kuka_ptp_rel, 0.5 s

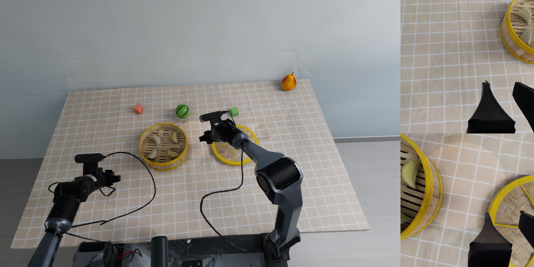R joints 26 109 -77 -9 36 18, 425 -117 98, 43 11 -90, 24 -97 0, 40. L joints 0 54 -36 -1 41 1, 248 292 167, 56 -2 -83, -2 -100 0, 34. Camera -89 -42 933, 54 -2 -84, -6 -100 -2

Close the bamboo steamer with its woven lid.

R: PTP_REL {A1 -7.24, A2 -4.63, A3 8.49, A4 3.74, A5 -5.04, A6 -8.39}
R: GRIP(41.5)
L: GRIP(34.5)
